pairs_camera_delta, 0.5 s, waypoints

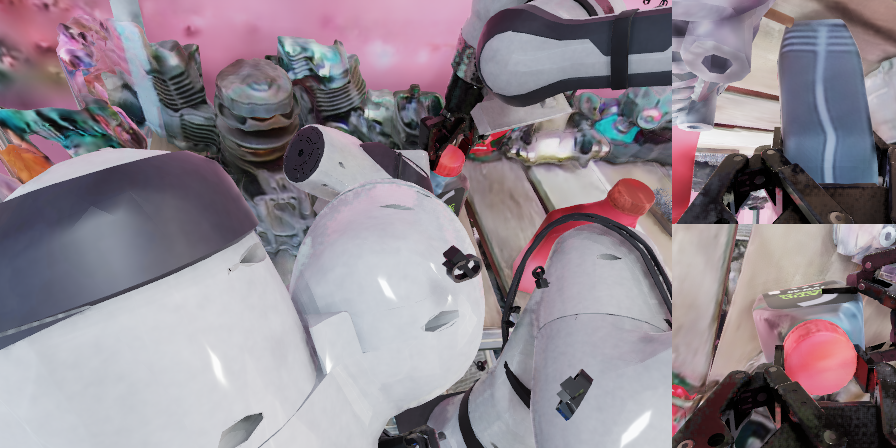R 182 -107 778, -10 62 78, -90 28 -34, 55. L 150 -41 824, 55 11 83, -57 -68 47, 64. Camera 698, 10 -62 -78

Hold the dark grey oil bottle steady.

R: position x=-1 y=+1 z=+1 rotation rx=-2.3 ry=+14.6 rz=+18.4 grip=-39 | L: position x=+0 y=+1 z=+0 rotation rx=+0.4 ry=-0.3 rz=-0.2 grip=-40
